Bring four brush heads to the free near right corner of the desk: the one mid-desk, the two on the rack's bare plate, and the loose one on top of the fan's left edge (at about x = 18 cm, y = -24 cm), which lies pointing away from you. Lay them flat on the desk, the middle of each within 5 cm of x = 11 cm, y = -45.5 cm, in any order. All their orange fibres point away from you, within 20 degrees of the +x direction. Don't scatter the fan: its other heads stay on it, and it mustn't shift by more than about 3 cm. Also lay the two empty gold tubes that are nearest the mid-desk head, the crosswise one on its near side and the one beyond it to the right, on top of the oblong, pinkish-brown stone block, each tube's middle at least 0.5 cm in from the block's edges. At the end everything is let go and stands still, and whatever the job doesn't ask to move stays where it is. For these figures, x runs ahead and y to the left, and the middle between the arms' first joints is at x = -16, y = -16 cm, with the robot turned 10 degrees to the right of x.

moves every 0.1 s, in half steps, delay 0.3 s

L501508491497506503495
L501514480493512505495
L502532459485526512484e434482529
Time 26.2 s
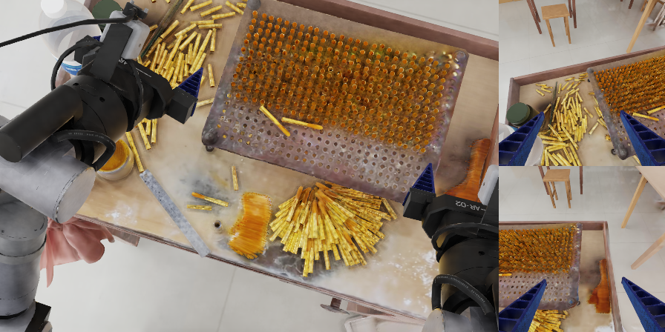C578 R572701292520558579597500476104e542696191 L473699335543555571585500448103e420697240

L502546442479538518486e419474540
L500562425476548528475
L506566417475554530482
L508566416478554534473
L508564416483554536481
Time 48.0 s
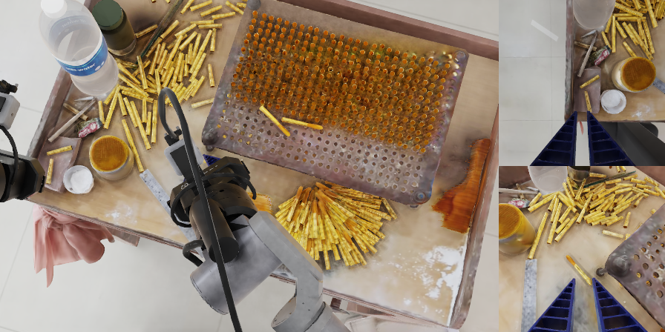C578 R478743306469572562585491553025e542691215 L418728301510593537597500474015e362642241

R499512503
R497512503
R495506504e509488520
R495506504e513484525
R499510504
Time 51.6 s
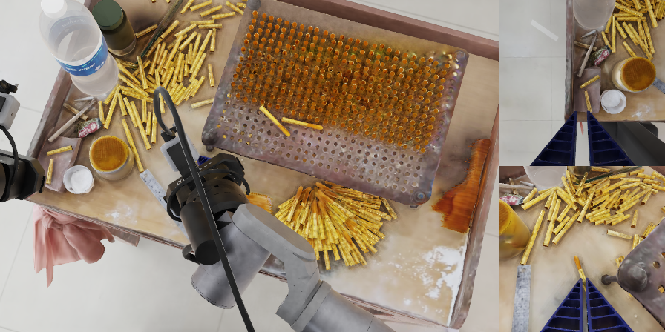C578 R477748309469571563585491552007e546685224 L418728301510593537597500474015e362642241

R491460493
R493468498e512486515
R494480502e510486516
R495488504
R495492504
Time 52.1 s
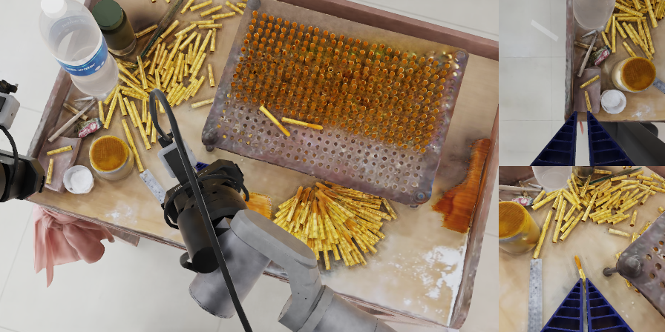C578 R476744305469573561585492552006e548685223 L418728301510593537597500474015e362642241

R498492505
R497492503
R497492503
R497494503
R499496503
hold
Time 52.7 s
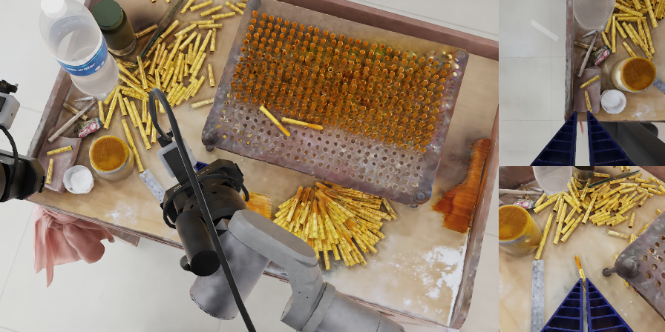C578 R476742305469572562585492553006e549683225 L418728301510593537597500474015e362642241

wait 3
R500486494
R503474486
R526458467500508500500
R550448452500514500500
R579464443501524502500
R603484445501532502500
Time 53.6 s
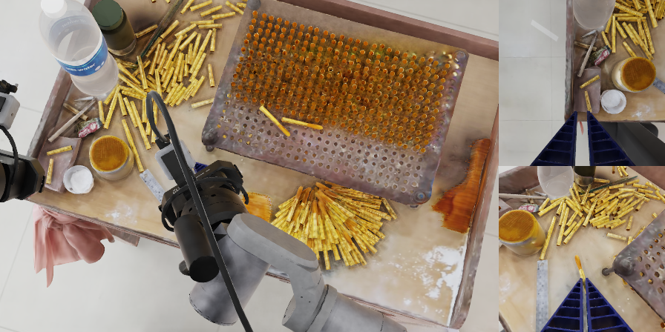C578 R477738303470572563585491552006e552683224 L418728301510593537597500474015e362642241

R615500443496536501500
R614498445499536503500
R614500445499536503500
R615502443498536501500
R617500447498538501500
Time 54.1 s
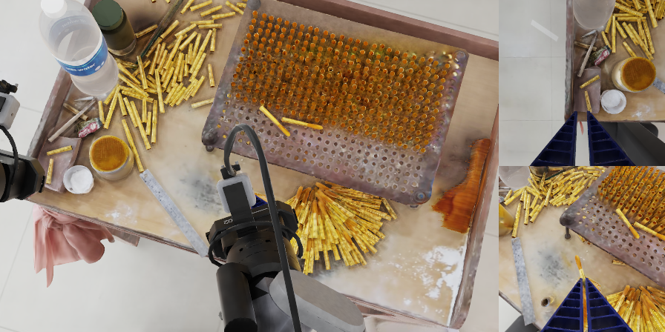C578 R501732290486572568596491528006e563685209 L418728301510593537597500474015e362642241

R616500445499538503500e526488407
R618500444501536502500e523484406
R617502442499538503500
R619500446498538501500
R619500446500538500500
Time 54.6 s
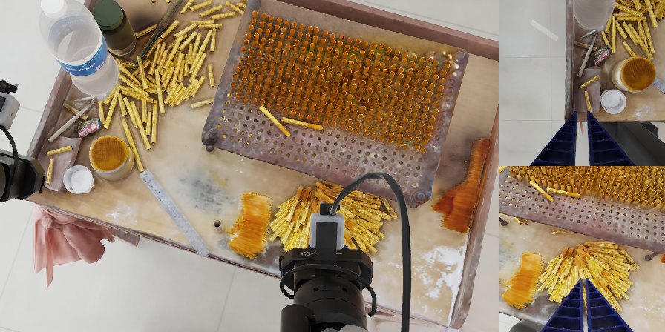C578 R531732276508572569600493495006e573682188 L418728301510593537597500474015e362642241

R617506447500536500500
R612510446500534500500
R587538459500524500500e497478446
R563568468498516501500e482498457
R537574478498510501500
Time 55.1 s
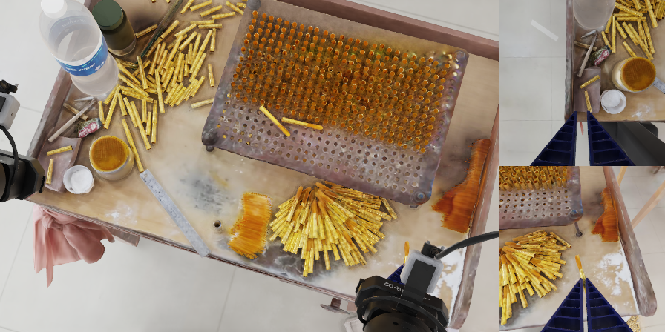C578 R561732263529572563593495463006e579674170 L418728301510593537597500474015e362642241

R519564489
R504542492
R502524493
R499510498498500501514
R499506498498500501511
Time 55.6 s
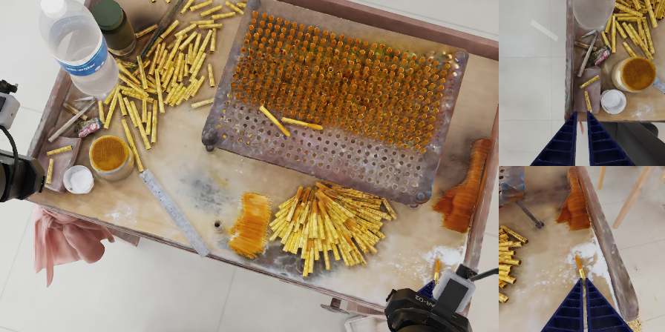C578 R572746258536571560589495454006e577673163 L418728301510593537597500474015e362642241

R499504498500500500507
R499504498
R499504496
hold
hold
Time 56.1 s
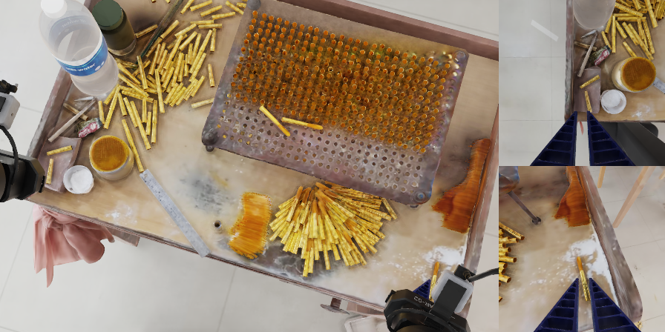C578 R572747258535572560589495454016e577673163 L418728301510593537597500474015e362642241

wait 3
R500488500
R500474500
R499442503
R499416504
R466416529497496503500
R434428547491494505500
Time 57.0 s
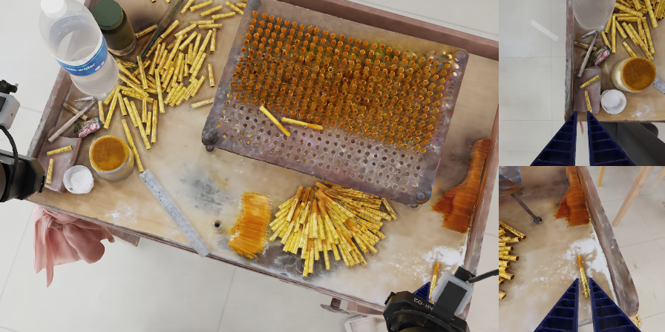C578 R572745257535572559588495454016e577673164 L418728301510593537597500474015e362642241

R407456566491494510500
R398484569489494510500e444574614
R397498568487494511500e433564618
R398500565485494512500
R401500566484494510500
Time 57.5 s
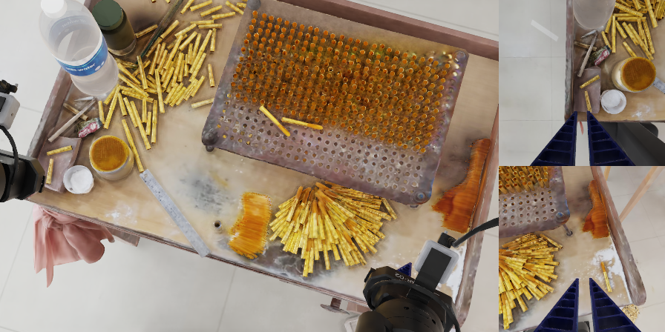C578 R558730265530579554590495456016e576679179 L418728301510593537597500474015e362642241

R401498566486494509500
R406506562486494507500
R409514559486494507500
R433532544491498505500
R455546529496498501500e486488537
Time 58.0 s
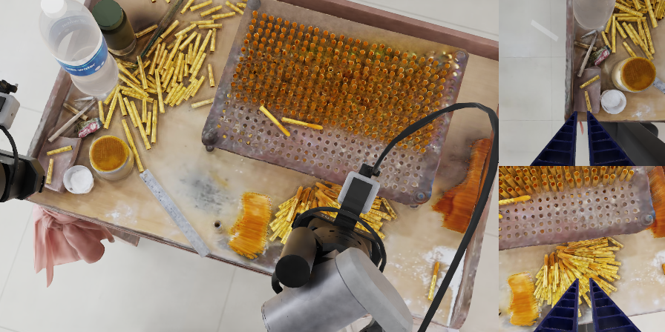C578 R532731281520588544592499461016e559688207 L418728301510593537597500474015e362642241

R479542512e509484524
R493526509
R499512504
hold
hold
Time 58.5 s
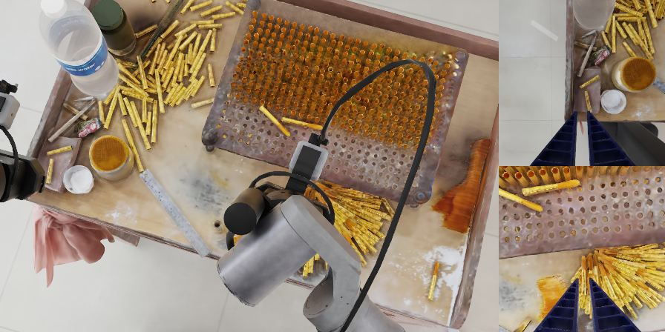C578 R518739289516591539593499464016e550686219 L418728301510593537597500474015e362642241

hold
R499502504
R500508506
R501518508
R500526513e514486516
R501526508e519484517
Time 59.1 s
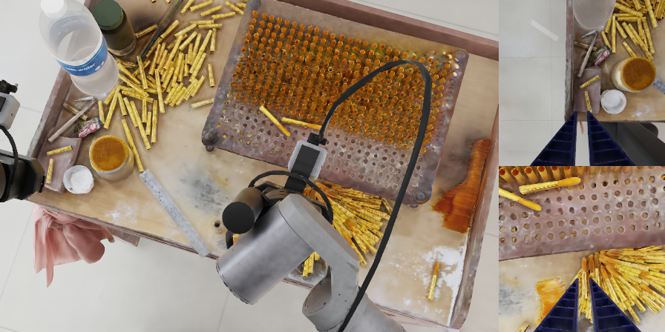C578 R518741290516591539593499464016e551686220 L418728301510593537597500474015e362642241

R508522504
R504516499
R504512499
R504506499498502501494e511492507
R503504497498500501494e511492507
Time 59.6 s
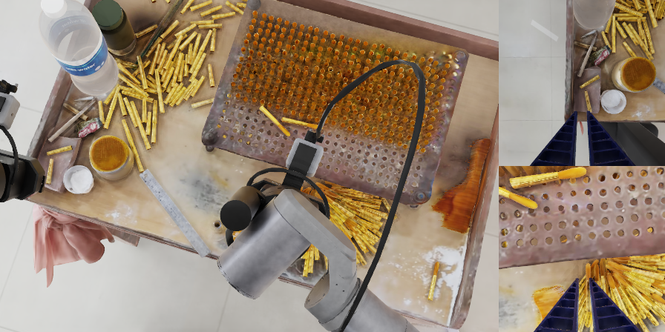C578 R518746292516591539593499464016e552684222 L418728301510593537597500474015e362642241

R504500501500500500492
R502502499500500500494
R502500499500500500495
hold
hold
